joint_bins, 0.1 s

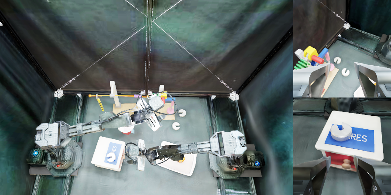R joints 0 16 16 -40 1 40, -7 105 130, 0 83 -56, 100 1 1, 39. L joints 9 9 -21 23 51 -28, 156 -68 371, 43 -70 -57, -86 -52 -1, 41. Camera -210 14 1242, 45 -1 -89, 1 -100 2

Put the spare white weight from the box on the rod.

121 132 123 93 111 154 221 128 128 128 128 128 128 161
